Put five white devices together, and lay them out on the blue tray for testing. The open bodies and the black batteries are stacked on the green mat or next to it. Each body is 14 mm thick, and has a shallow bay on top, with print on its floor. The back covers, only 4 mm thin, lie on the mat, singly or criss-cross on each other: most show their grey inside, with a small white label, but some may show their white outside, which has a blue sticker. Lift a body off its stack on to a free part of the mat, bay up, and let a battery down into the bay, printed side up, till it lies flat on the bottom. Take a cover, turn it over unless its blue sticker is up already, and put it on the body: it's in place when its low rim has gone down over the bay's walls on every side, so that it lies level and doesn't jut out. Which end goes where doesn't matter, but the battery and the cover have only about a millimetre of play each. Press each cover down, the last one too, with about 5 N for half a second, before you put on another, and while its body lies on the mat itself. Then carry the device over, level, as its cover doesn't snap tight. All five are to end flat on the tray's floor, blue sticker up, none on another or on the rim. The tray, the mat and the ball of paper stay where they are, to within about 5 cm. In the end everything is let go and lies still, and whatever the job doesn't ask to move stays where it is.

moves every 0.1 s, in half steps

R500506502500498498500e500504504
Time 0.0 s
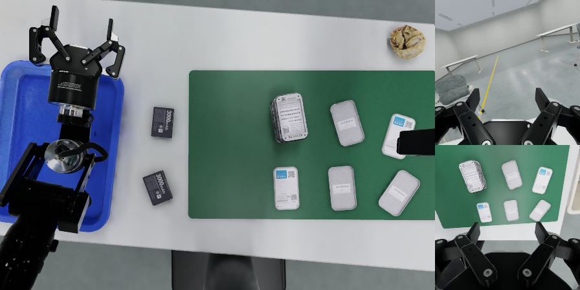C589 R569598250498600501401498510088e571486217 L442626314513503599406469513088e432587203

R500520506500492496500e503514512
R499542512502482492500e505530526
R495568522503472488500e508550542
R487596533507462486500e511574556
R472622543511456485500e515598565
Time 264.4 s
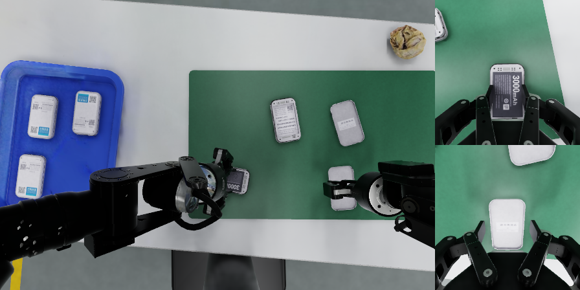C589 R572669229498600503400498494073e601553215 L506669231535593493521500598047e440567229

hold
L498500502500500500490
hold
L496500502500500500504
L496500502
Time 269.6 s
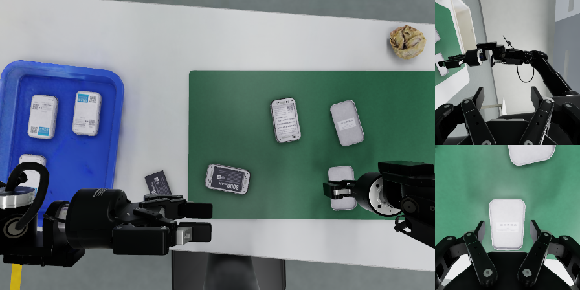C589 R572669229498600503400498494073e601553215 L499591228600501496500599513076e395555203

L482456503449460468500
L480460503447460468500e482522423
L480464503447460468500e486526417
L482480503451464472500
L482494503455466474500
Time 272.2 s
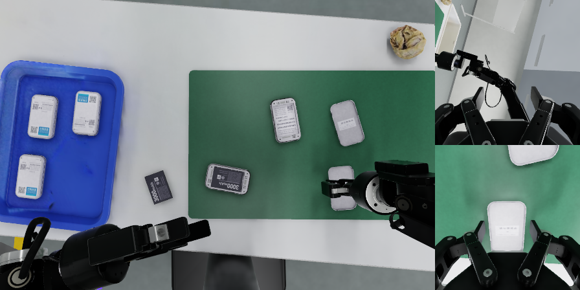C589 R572672230498600503400498494073e599555215 L495586228593482531526593475076e392562184

R498518498
R498514498
R500510498
R500508498
R500506498
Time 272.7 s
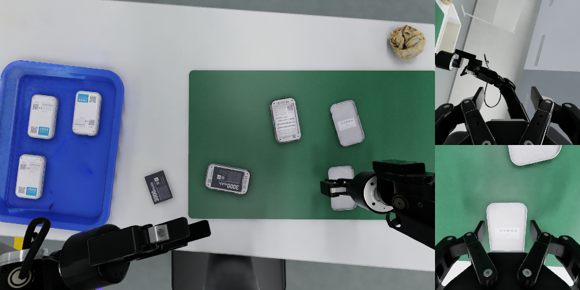C589 R572674230498600503400498494073e598556215 L495586228593482531526593475076e392562184

R498504498e492498506
R498502498
R498502498
hold
R498498504500500500480
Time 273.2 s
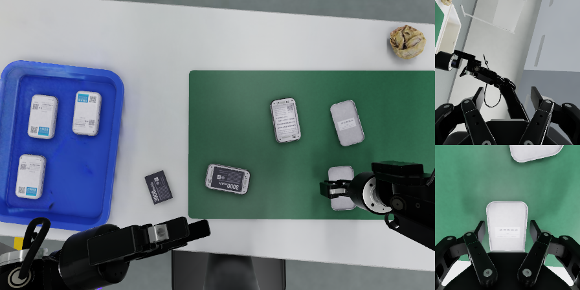C589 R572674229498600502400498493071e597557216 L495586228593482531526593475076e392562184

R500498504500500500480
R500498502500500500486
R500500500500500500494
R500500500500500500494
R500500500500500500494
R500496500500500500504
R500494500
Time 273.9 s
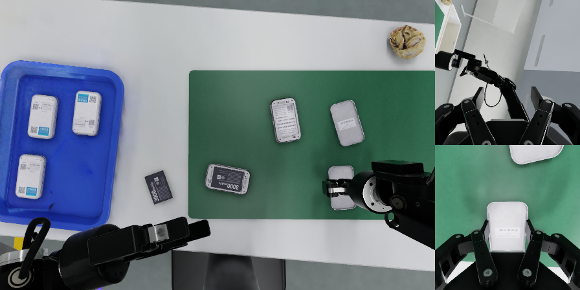C589 R572674229498600502400498494059e597556216 L495586228593482531526593475076e392562184

R500482500
R502472500
R504474500
R502480498
R502486498
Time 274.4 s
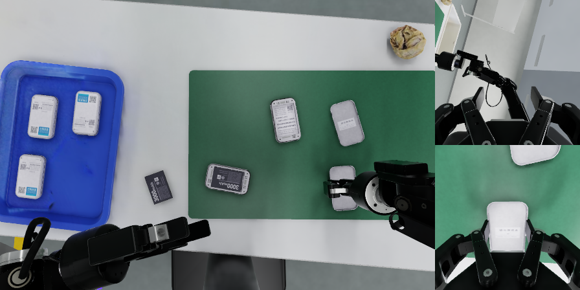C589 R571671229498600503400498493059e599554216 L495586228593482531526593475076e392562184

R502492498
R502494500
R502496500
hold
hold
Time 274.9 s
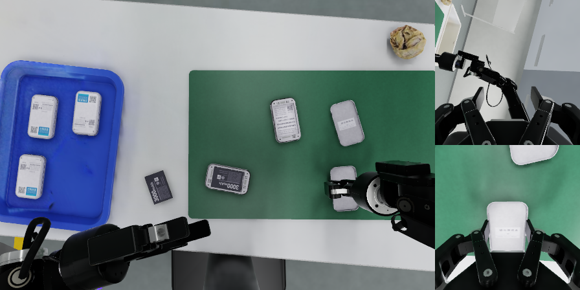C589 R571671229498600503400498493059e599554216 L495586228593482531526593475076e392562184

hold
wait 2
R474494495498504510500e504498498
R405466486492514536500e514490493
R309408481483528575500e529480485
R211322487475542617500e545466476
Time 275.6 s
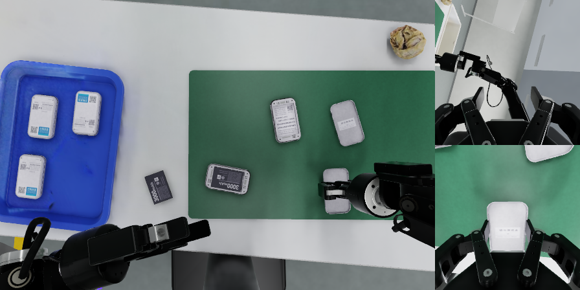C589 R562667228486599500401486499059e601552216 L495586228593482531526593475076e392562184

R243332494479536603500e539470478
R302358501484528581500e529476483
R275280518485530603500e537470476
R325316518490522583500e529476481
R361346516491518566500e523480485
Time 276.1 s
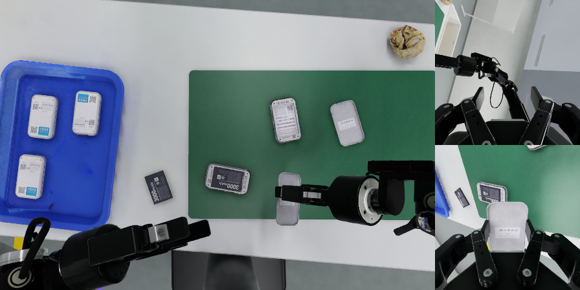C589 R533646228446584497417447516059e605549213 L495586228593482531526593475076e392562184

R337262527492520590500e531472477
R373302524493516574500e525478481
R351212531493520600500e533470472
R389266523496514578500e525476479
R395228523496514588500e527472475
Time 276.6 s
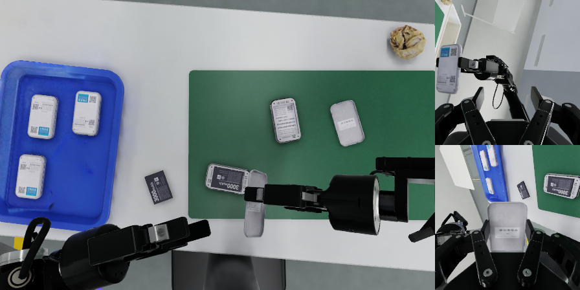C589 R511613232416554501448418525059e609545210 L495586228593482531526593475076e392562184

R427290515497510566500e521478481
R443308513499508560500e517482483
R462362508498506542500e511486487
R476404505499504528500
R486438503499502518500
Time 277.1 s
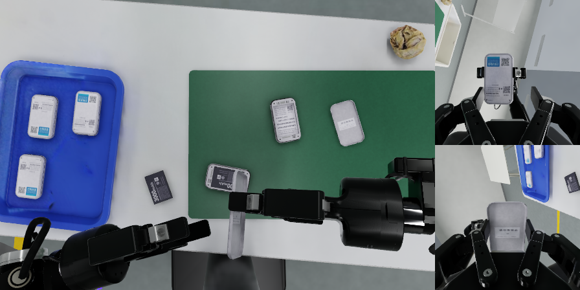C589 R504589233405531504471408527059e612543208 L495586228593482531526593475076e392562184

R492462502501500512500
R494476500500500508500
R496484500
R498490500
hold
